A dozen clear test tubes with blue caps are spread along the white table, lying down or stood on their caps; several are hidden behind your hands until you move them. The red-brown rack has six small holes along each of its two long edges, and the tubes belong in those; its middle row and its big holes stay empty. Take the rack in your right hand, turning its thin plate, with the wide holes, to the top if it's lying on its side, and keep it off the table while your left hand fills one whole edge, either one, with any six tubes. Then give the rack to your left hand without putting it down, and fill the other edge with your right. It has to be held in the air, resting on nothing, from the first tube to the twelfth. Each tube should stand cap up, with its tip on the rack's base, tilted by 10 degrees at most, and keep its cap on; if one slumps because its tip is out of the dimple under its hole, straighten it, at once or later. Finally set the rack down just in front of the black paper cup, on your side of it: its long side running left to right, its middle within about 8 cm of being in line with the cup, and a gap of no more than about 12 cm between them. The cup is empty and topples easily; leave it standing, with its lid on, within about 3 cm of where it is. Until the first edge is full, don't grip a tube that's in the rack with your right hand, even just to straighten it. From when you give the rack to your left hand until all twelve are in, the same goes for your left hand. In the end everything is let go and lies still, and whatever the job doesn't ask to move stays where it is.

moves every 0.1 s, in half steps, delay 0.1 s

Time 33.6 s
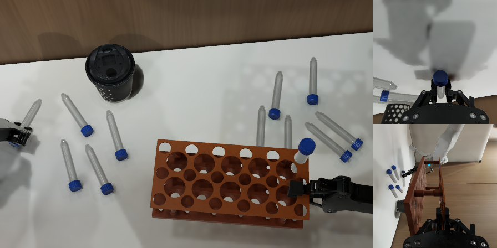C565 R534682314401500514500400500004e632671234 L422737361518590541409499543014e420648260

L502486500
L502472500
L500446504
L498432504
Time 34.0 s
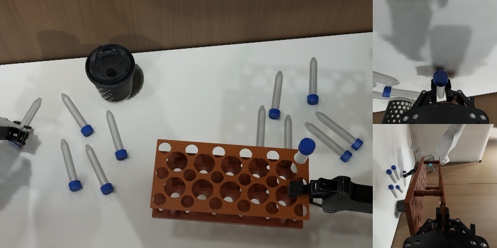C565 R534682314401500514500400500004e632671234 L422732361519590540410500543014e419646260

L498452504
L498482502
hold
hold
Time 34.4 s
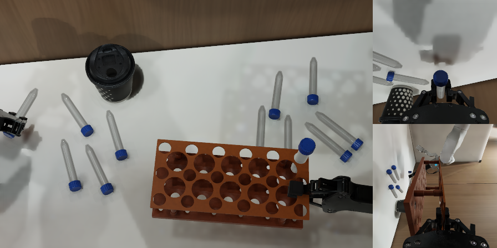C565 R534682314401500514500400500004e632671234 L422727361519589541410500543014e417641259

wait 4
L518470493494488494490
L539444486489476487490
L563426488489474483490
L569432482487474481490
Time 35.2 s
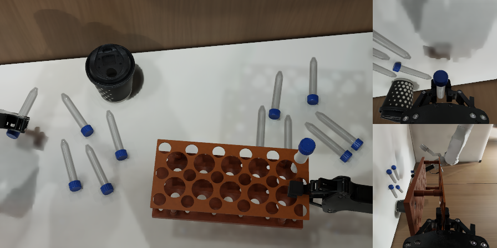C565 R534682314401500514500400500004e632671234 L426720359519591537405507531014e416638258

L573436481487476479490
L571438481485476479490
L571442481485476479490
L571444482485476479490
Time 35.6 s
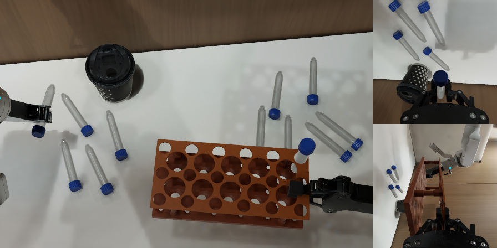C565 R534682314401500514500400500004e632671234 L440708354525592531403523510014e415633256

L569446480481476479490e522458505
L567446480481478481490e528452506
L557450484481478485490
L561452482481478483490
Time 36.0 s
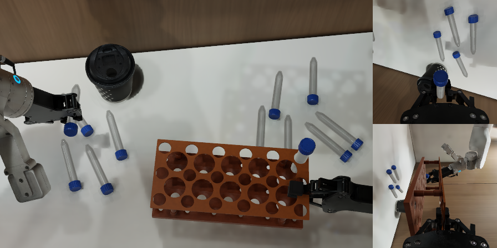C565 R534682314401500514500400500004e632671234 L456696348536591522409540485014e419625257

L561454482481478483490
L559454480479480483490
L561458480477480481490
L559458484479478481490e510496505
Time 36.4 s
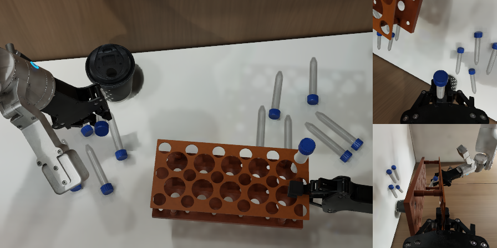C565 R534682314401500514500400500004e632671234 L470687344546588514420548464014e423621258

L559460484477480483490e508500505
L567456480477482479490
L565462482477482481490
L563462480475482480490
